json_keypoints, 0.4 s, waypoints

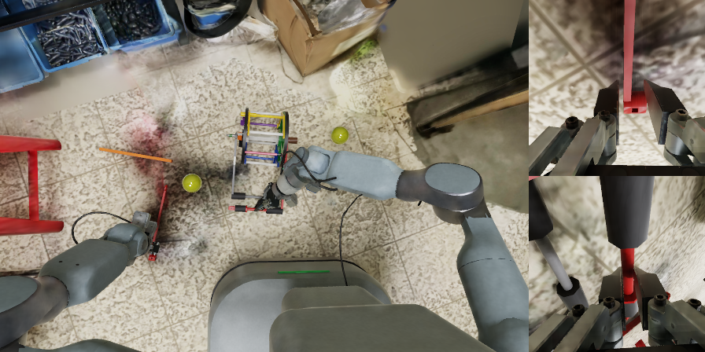R 224 138 65, -49 53 -69, -80 6 60, 10. L 89 503 35, -25 5 -97, -21 -98 0, 21. Camera 293 200 1105, 5 -9 -100, -1 -100 9
{"right": {"points": [282.9, 73.9, 148.7, 236.4, 136.7, 56.4, 212.6, 138.5, 74.4]}, "left": {"points": [118.2, 496.8, 150.9, 84.5, 483.3, 34.7, 93.1, 523.1, 34.7]}}

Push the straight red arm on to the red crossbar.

{"right": {"points": [282.8, 74.1, 148.8, 232.4, 137.2, 59.5, 216.5, 138.4, 71.5]}, "left": {"points": [113.9, 500.3, 132.5, 79.7, 487.9, 16.5, 87.8, 525.2, 16.4]}}
